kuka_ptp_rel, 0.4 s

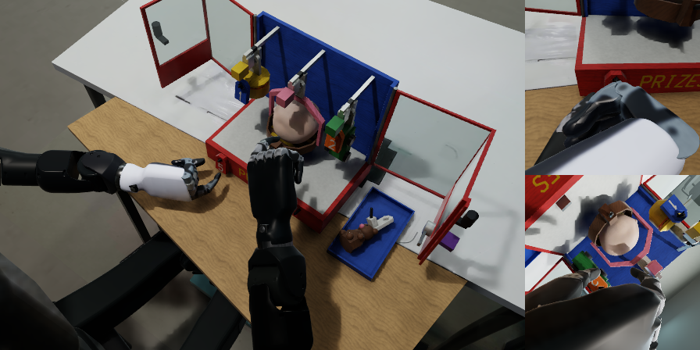R joints -35 -30 40 -9 -91 8 -7, 507 -69 201, 85 30 -42, 6 75 66, 40, tips -22 102 165, -25 162 181, -27 98 112, -47 103 114, -63 103 107. L joints -24 37 -47 -3 136 7 19, 457 91 46, 87 -6 -49, -3 -100 6, 42, tips 48 104 159, 50 169 163, 42 111 102, 62 113 95, 78 117 89. Camera 156 -340 821, 40 37 -84, 68 -74 0

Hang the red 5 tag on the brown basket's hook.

R: PTP_REL {A1 5.19, A2 -1.35, A3 -7.86, A4 0.18, A5 10.92, A6 -3.30, A7 -5.75}
R: GRIP(46.2)
L: PTP_REL {A1 0.40, A2 -0.38, A3 1.27, A4 -0.23, A5 0.39, A6 -0.84, A7 0.81}
L: GRIP(48.3)
